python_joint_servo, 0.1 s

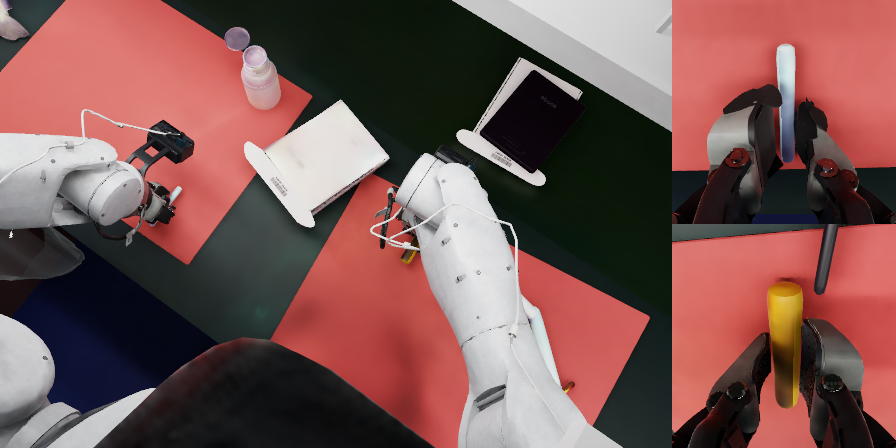R joints -22 -96 8 -41 -14 46 67, 463 24 14, 5 0 -100, 4 -100 0, 18. L joints 53 -6 -13 -112 1 25 -31, 254 407 16, 17 0 -98, 0 -100 0, 9. Camera 188 5 1029, 20 14 -97, 57 -82 0
right.servo_j([-0.381, -1.671, 0.137, -0.708, -0.250, 0.797, 1.163])
right.gripper.move(0.018)
left.servo_j([0.928, -0.107, -0.222, -1.947, 0.012, 0.434, -0.546])
left.gripper.move(0.009)

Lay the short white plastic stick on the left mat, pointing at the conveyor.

right.gripper.move(0.035)
left.gripper.move(0.032)
